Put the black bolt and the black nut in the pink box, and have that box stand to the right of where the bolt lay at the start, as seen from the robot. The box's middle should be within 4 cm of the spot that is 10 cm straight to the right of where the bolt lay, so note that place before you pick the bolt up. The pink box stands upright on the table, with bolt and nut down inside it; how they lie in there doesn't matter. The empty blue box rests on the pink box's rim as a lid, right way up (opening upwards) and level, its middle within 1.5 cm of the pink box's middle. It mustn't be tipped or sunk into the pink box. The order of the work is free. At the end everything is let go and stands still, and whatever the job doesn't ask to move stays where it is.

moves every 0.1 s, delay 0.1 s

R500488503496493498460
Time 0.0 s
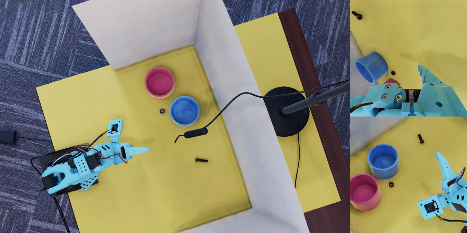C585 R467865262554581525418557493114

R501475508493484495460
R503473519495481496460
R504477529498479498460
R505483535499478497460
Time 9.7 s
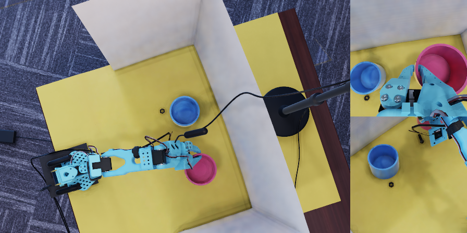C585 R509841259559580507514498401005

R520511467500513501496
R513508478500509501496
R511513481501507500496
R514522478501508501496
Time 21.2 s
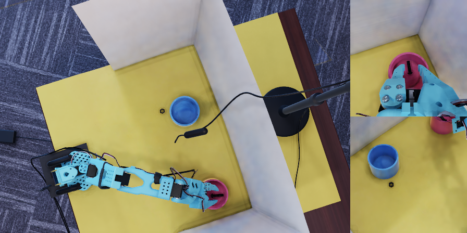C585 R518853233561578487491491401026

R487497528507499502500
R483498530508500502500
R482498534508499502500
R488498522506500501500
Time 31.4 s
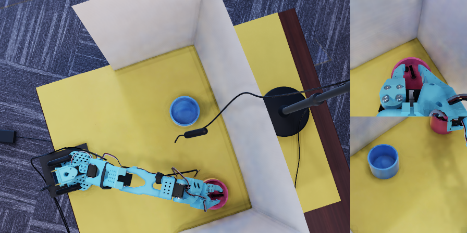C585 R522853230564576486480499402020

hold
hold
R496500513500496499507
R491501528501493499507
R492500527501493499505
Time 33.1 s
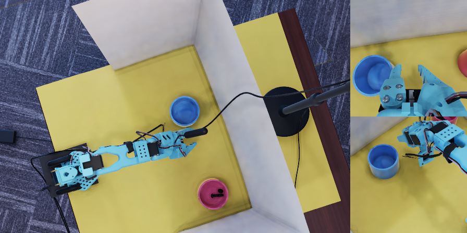C585 R504854272563574521525506403026

R487500529502489499500
R486501531502488499500
R486502529502489499500
R489502524501489498500
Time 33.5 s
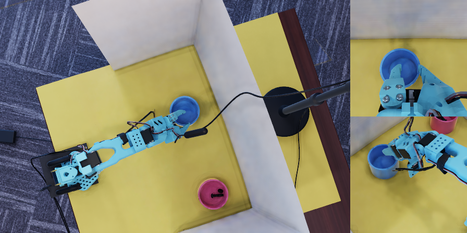C585 R500854282561573531539506408026

R491502521499490498500
R493502518499491498500
R495502513499493498500
R496501511499494498500
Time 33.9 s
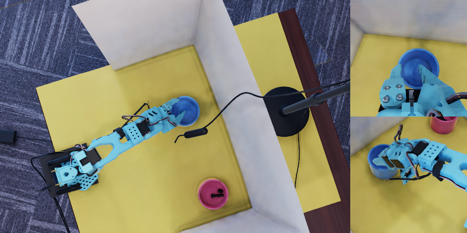C585 R496855290558572538550505414026

R496502510499494498500
R497502509499495498500
R497502509499495498500
R497502509499495498500
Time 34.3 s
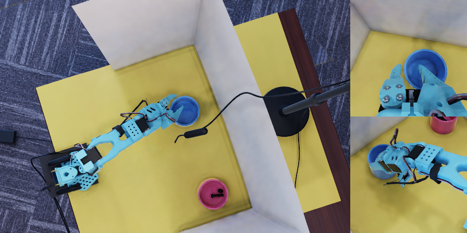C585 R495856293557572541556503417026

R497502509499495498500
R498501506500497499500
R499500503
R500499502
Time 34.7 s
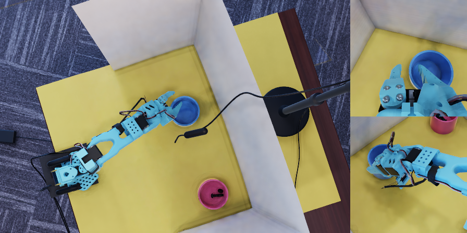C585 R494856295556571542560501420026

R500500502
R500500502
R500499503
R499500502
hold
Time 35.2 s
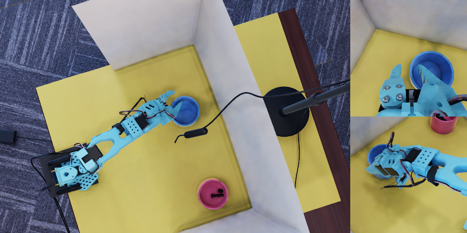C585 R494856295556571543560501420026

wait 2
R500511500
R499521500
R496524500499499502500
R494518502499498501500
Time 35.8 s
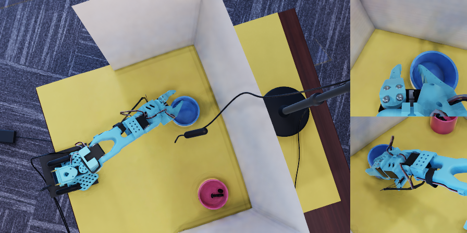C585 R495860296557569544560501420026

R495512502499498501489
R496510500498498502489
R498505500499499501477
R498503500499499500483
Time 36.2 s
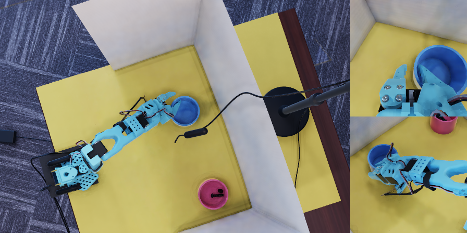C585 R493864297556570545562501421008

R498503499499500501493
R498503499499500501495
R498503499499500501495
R498503499499500501495
R499495499
R500486500
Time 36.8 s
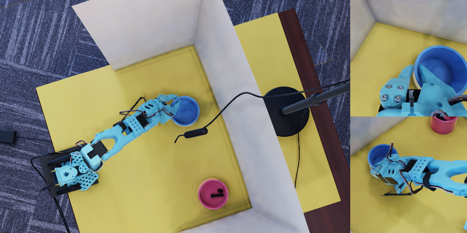C585 R493864297556570545562501422007

R501474500
R502463501
R504470503503500496495
R504485502503500496495
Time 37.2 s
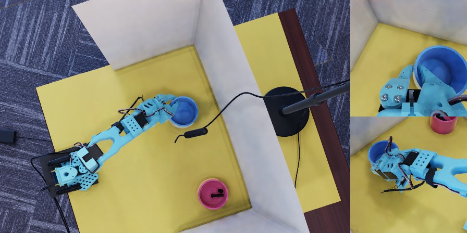C585 R493856296554572543562501422007

R502494501
R502494501
R501494500
R501494500
R502495501
R501497500
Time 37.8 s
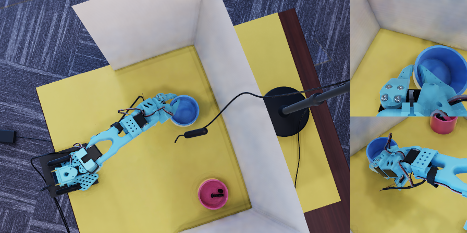C585 R493856296554572544562501422007

R501498500
hold
R501498500
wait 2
R504489493500504500495
R508479485500507500495
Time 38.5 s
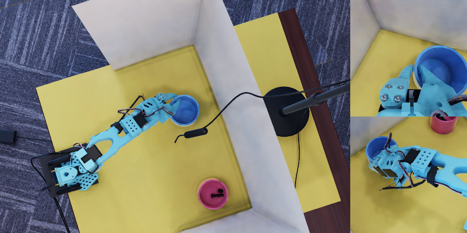C585 R492854296554572544562501422007

R513479477501510499495
R517487469501514500495
R514492472500512500495
R514495473500512499495
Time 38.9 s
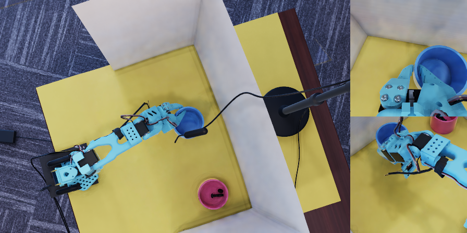C585 R497848287560571536552500414007

R516499470500514500495
R516500470500513500495
R515501470500513500495
R516503468500514501495
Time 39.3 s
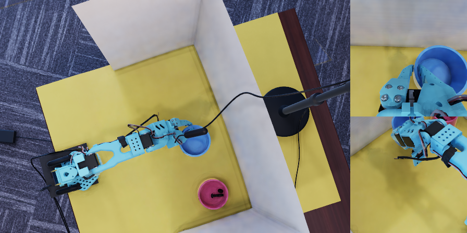C585 R504846274567570524534499406007

R516502469500514501495
R515501470500513501495
R516502468501514501495
R516502467501514501495
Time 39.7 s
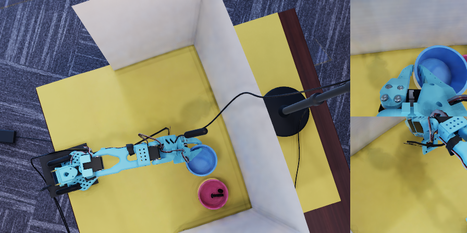C585 R510846263570570513519499402007

R516503467501513502495
R517502466501513501495
R515502469501512500495
R513503471501511501495
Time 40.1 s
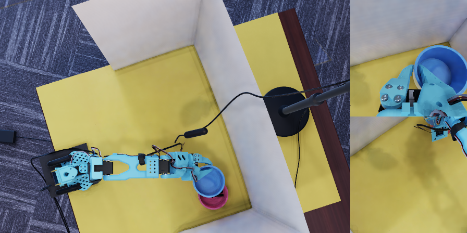C585 R518846248571570499500499400007

R514503471501511501495
R509509481501507501495
R504515491501504501495
R500517498
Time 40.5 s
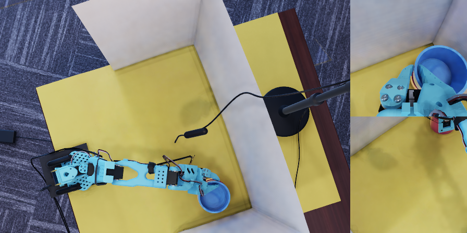C585 R521848241571570493491499400007

R499514498
R500508499501501500517
R500505499501501501517
R499506499501501502514
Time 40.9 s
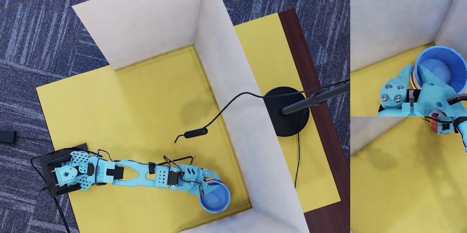C585 R521850241571570493491499400019

R499505499
R499505499
R499506499
R499504499
R499495497501502501500
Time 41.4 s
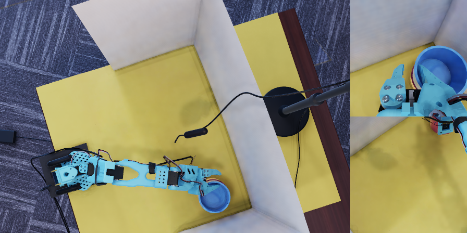C585 R521850241571570493491499400022

R499488494501503501500
R501472496500502496500
R501462498499501494500
R492460500499501495500
